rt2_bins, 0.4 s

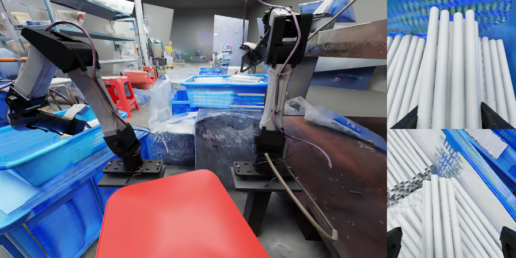R 426 -246 631, 53 35 -78, 71 -68 18, 90. L 161 492 399, 76 -22 -61, -32 -95 -6, 43. Camera -427 -3 704, 89 4 -45, 4 -100 0

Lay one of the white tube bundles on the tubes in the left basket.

0 128 128 128 127 129 130 0 128 128 128 128 128 129 255
